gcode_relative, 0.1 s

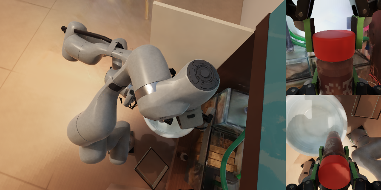R 260 -198 702, 0 -1 -100, -55 -84 1, 53. L 263 -200 640, 82 -58 -3, -58 -82 -1, 52. Camera 137 -314 1310, 1 30 -95, 100 -5 0

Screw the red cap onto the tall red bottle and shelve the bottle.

T1 G91 G1 X0.0 Y0.0 Z0.0 A0.0 B0.0 C0.0 S14.0
T2 G91 G1 X0.1 Y0.2 Z-0.4 A0.0 B0.0 C0.0 S11.3
